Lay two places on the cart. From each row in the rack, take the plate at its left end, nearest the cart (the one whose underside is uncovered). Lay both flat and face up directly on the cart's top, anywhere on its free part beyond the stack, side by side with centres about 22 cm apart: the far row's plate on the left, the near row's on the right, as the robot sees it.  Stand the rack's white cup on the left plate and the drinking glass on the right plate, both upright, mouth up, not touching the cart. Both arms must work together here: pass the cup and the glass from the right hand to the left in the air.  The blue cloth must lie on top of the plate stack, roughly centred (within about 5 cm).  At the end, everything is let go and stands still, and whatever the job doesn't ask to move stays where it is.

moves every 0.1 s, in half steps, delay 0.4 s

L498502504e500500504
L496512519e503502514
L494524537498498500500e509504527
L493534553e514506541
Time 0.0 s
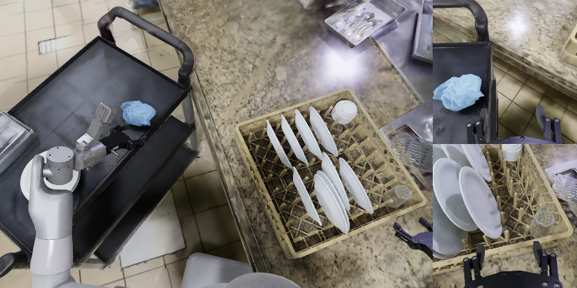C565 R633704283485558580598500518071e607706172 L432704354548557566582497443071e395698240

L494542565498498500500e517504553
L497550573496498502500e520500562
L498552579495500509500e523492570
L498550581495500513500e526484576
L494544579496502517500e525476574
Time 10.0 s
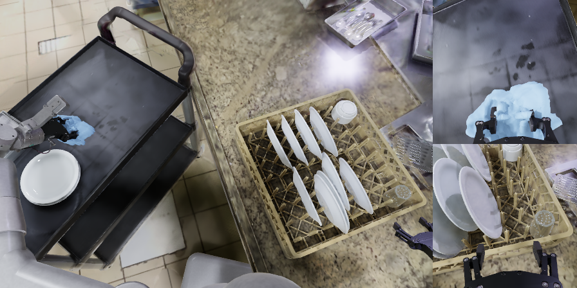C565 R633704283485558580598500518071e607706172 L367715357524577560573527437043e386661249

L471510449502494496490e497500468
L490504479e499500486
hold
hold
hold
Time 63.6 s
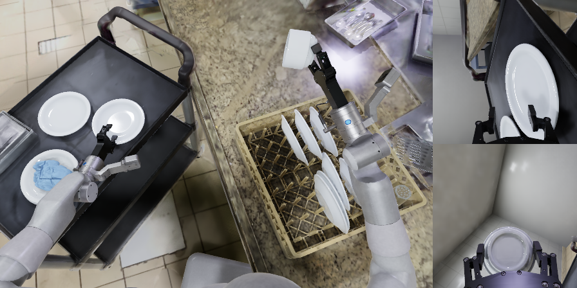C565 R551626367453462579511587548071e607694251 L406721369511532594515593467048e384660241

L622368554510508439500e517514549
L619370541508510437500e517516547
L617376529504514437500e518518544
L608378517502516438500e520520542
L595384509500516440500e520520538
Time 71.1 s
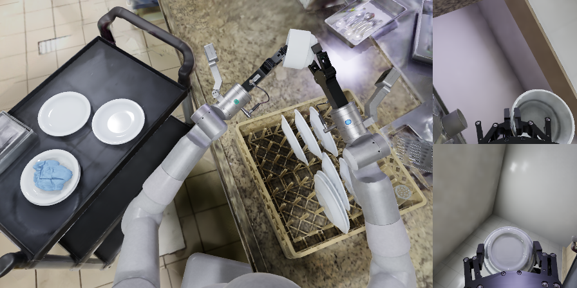C565 R552626367452462579511587549071e608694251 L540632376572459556489414451006e446699288

R500506502
R500504502
R500504502
R500504502
R500504502
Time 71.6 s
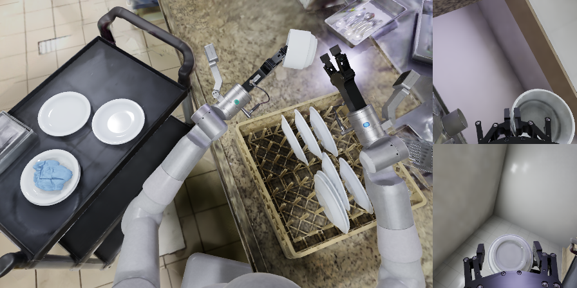C565 R560625365453461579511587549071e611693248 L540632376572459556489413451006e446699288

hold
L491508513500496504495e496498500
L467538550497486514495e486496499
L425580596495472531495e470492499
L373620635492460545495e456488498
L313650659485450556495e445484495
L249674663478442562495e437478494
L335602595488464537495e459486496
L299606578482462540495e457482494
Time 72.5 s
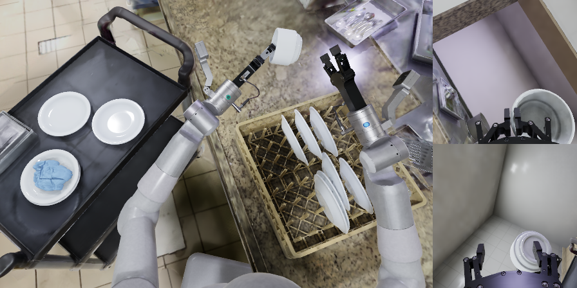C565 R560625365453462579511587549071e611693248 L527648393568476569516413454006e441698288

L198652578470446559495e443476490
L252612555478456540495e453482489
L246596515476458539496e457482488
L163626481459446554496e448474483
L229588479469456535496e456478484
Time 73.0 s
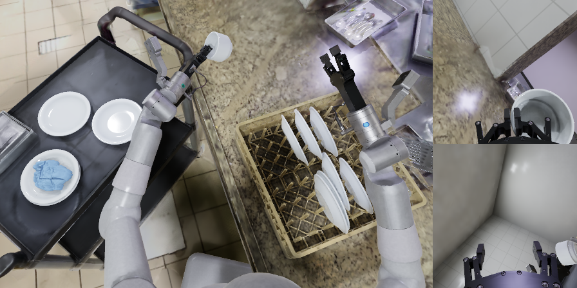C565 R560625365453462579511587549071e611693248 L466686422532519593571430490006e429694286

L257562446473460529496e462480486
L207576400460452540496e456476480
L269554416471462527496e462482482
L318534409476468518496e470484485
L310538386468466523496e472482485
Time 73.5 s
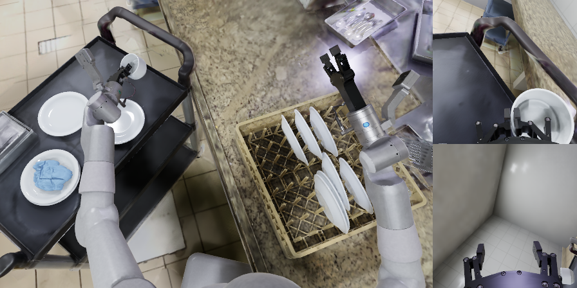C565 R560625365453462579511587549071e611693248 L403710420488546588586461532006e417688282

L298532369468464523496e468480481
L390512420483480512496e481488488
L461504470494492503496e494496497
L491502493
hold
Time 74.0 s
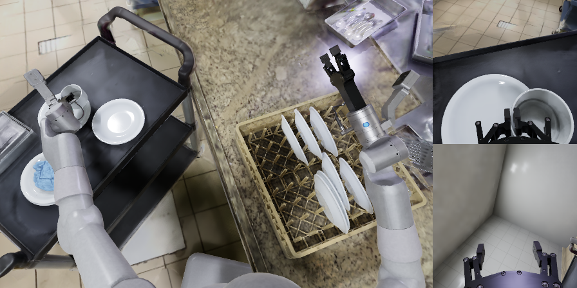C565 R560625365453462579511587549071e611693248 L343723391447560560573497568005e410684278

hold
hold
hold
L500514500
L498526502
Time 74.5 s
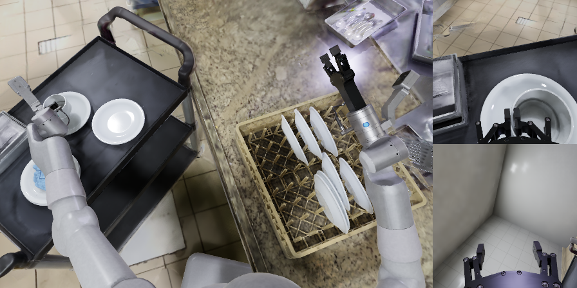C565 R560625365453462579511587549071e611693248 L338724387445561557571499570005e408683278

L498530500
L500524500
L500518500
L500512500
L498508500
L498510500
L500512500
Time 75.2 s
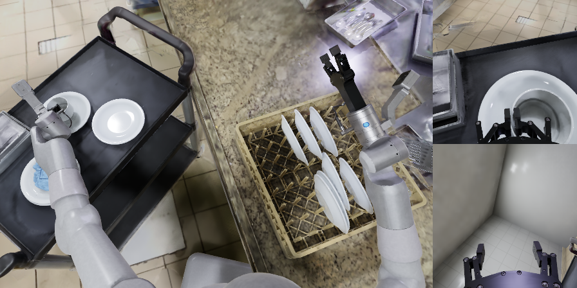C565 R560625365453462579511587549071e611693248 L338729387445561556571499570005e409683279

L500514500
L500510500
L502508500
L502508498
L502508498
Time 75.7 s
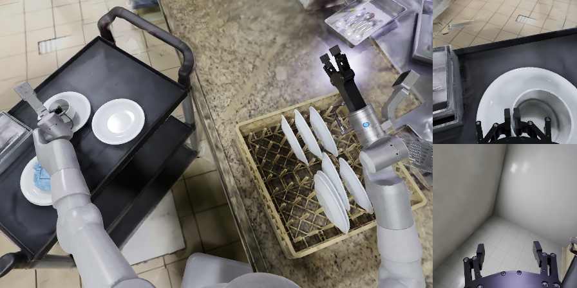C565 R560625365453462579511587549071e611693248 L338731387444561557571499571005e410684279

L502506498
L502506498
L502506498
L502506498
L502506498
L502506498
L502506498
L500506498
L500506498
L502506498
L502506498
L502506498
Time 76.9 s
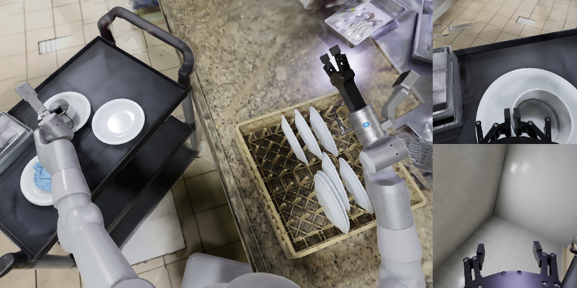C565 R560625365453462579511587549071e611693248 L338732388444560557571499570005e410684279

L502506498500500500540
L502506498500500500540
L500498502500500500537
L499488506502500500518
L498492502502500502506
L498496500
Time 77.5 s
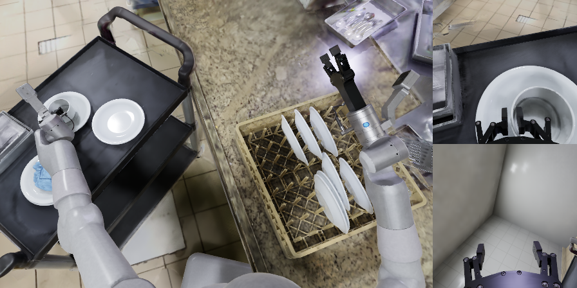C565 R560625365453462579511587549071e611693248 L338734387444561556571500570038e410684279

L496496498
L496496500
hold
hold
hold
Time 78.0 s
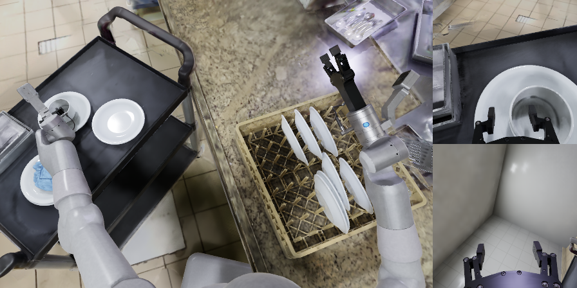C565 R560625365453462579511587549071e611693248 L339733387444561557571500570050e410684279

L502478498
L506458495
L507444491
L511446487
L513446487
L513448487
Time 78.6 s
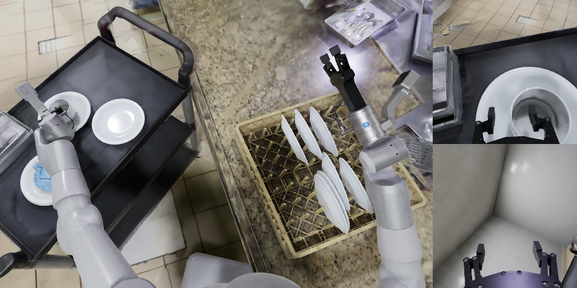C565 R560625365453462579511587549071e611693248 L339728387444560557571500571050e409685277

L507468493
L502490498
hold
hold
hold
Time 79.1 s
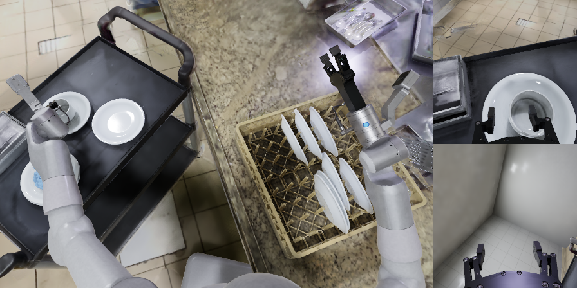C565 R560625365453462579511587549071e612693248 L342716384444560557571499570050e405686272

hold
R506518501495502494500e507500491
R529568505486508481500e523502472
R565634504472518463500e542500442
R604698496457526448500e560496414
R640740472445530435500e568482391
R675762439436534424500e568466377
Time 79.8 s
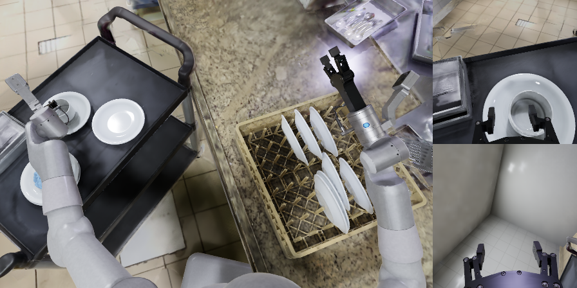C565 R564635366453472584522588541071e616692241 L342716384444560557571499570050e404686272

R705758397432534418500e562448371
R627648425459520452500e534464420
R633626404459520452500e527454425
R677644358443524431500e529432411
R710630327436526422500e525412407
